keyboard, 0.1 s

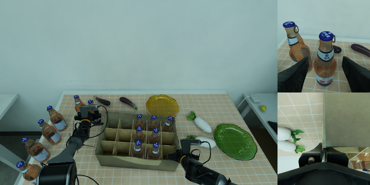R 216 757 323, 3 77 63, -100 0 5, 4. L -287 719 560, -11 37 92, 99 0 12, 64. Camera 905, 1 71 71, 100 -1 0

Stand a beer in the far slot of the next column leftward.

R> x4 L> a1 f2 w7 x1
